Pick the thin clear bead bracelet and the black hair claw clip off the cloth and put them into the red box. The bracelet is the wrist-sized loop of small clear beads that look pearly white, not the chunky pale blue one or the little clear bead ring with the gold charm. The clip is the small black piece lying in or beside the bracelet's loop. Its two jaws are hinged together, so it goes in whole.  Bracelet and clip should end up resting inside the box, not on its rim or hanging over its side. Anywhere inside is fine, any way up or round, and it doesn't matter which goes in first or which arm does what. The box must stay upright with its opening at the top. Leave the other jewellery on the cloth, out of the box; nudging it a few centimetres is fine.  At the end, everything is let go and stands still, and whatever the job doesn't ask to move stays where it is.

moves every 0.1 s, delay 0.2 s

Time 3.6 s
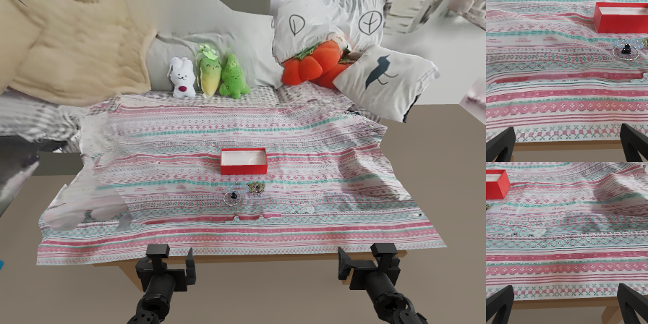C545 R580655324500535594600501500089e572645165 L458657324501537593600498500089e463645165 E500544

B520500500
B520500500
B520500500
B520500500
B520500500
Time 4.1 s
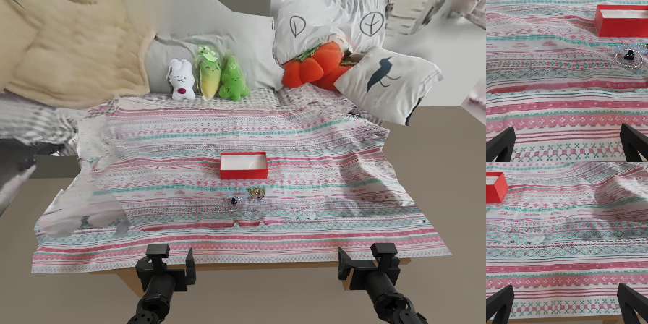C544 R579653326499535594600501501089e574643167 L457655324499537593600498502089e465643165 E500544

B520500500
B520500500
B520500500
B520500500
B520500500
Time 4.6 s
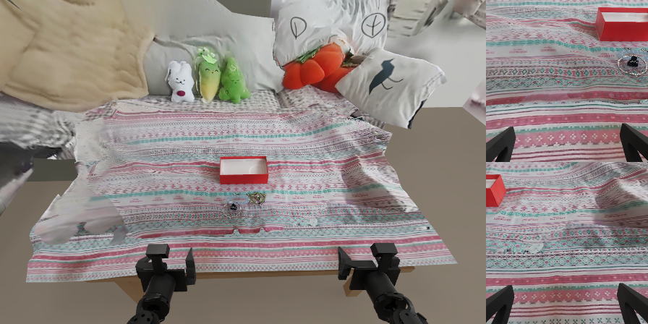C545 R575655325499535594600501501089e569645166 L453656324500537593600498501089e460644165 E500544

B520500500
B520500500
B520500500
B520500500
B520500500
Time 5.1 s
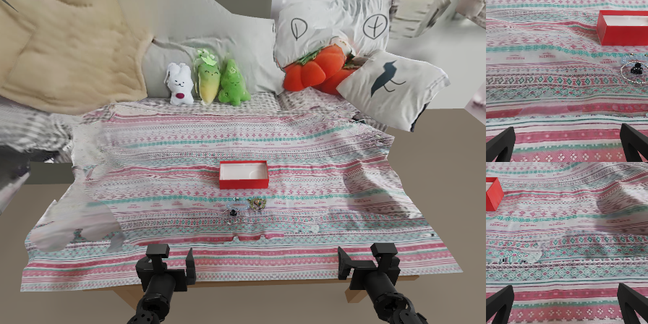C545 R581656323499535594600501501089e575646163 L459658321499537593600498501089e466646162 E500544

B520500500
B520500500
B520500500
B520500500
B520500500
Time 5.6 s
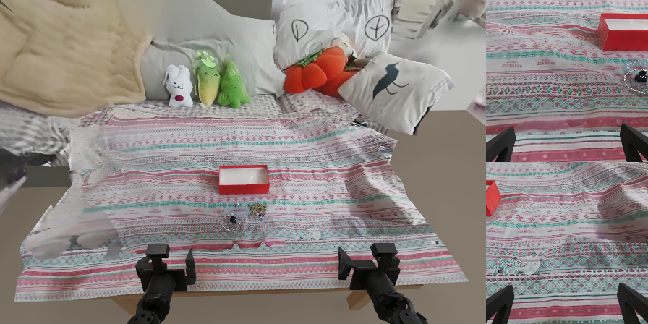C544 R576656324499535594600501501089e570646164 L455658322500537593600498501089e461646163 E500544

B515500500
B510500500
B506500500
hold
hold
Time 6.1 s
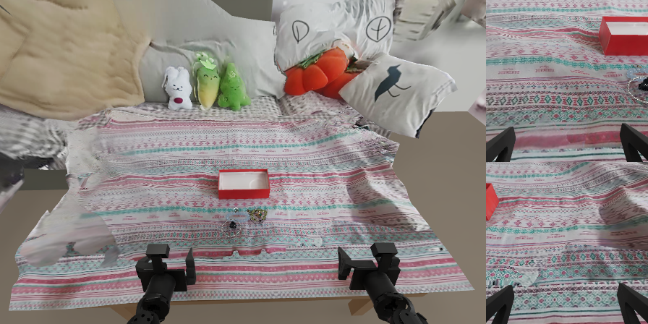C545 R575655322499535594600501501089e569645163 L453656321499537593600498501089e459644162 E500544

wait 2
L502500501499503502500
L503500503499506504500
L506500505498511508491
L507499507498514510491
L507498508497516511489
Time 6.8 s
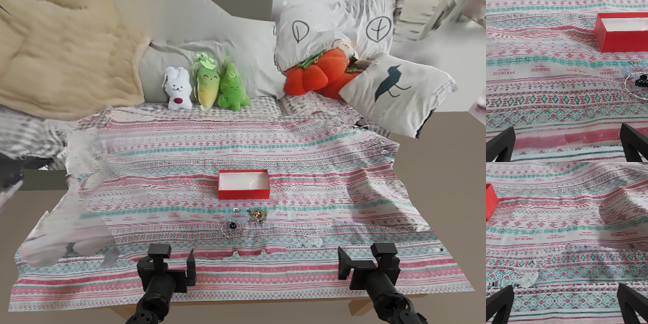C544 R574652323499535594600501500089e568642164 L454654322505539592600503493086e452642165 E500544

L506499508497516512494
L506499509498517512491
L507499509498517512494
L505499509497516512491
L506499509497516512494
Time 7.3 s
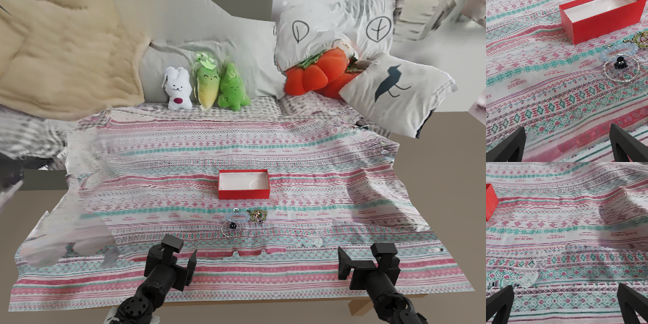C544 R574652323499535594600501500089e568642164 L458654325523546586592519465068e430641172 E500544

L506498509498516512491
L504499508498516512494
L504499508498516512491
L503499508498515512494
L503498509498515512491
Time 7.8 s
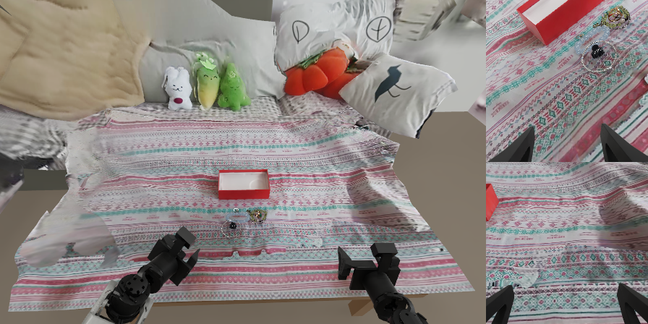C544 R574652323499535594600501500089e568642164 L463655328536556574573532440053e408636186 E500544

L503498509498516512494
L503498510498516512491
L501498510498515512494
L502497511499515512490
L502497511499516512494
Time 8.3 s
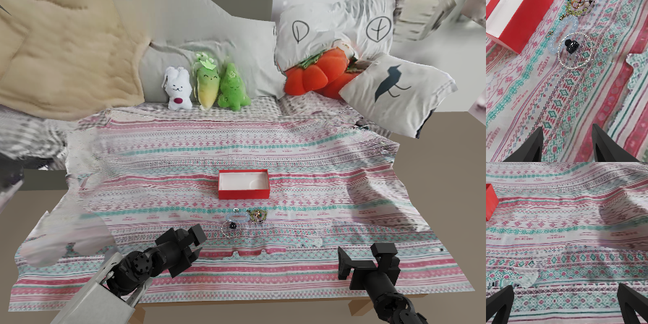C544 R574652323499535594600501500089e568642164 L466656330543568559547539421038e392628202 E500544

L502497511499516512491
L501496512499515512494
L502496512499515511491
L503496512498515511494
L503497513499515511495
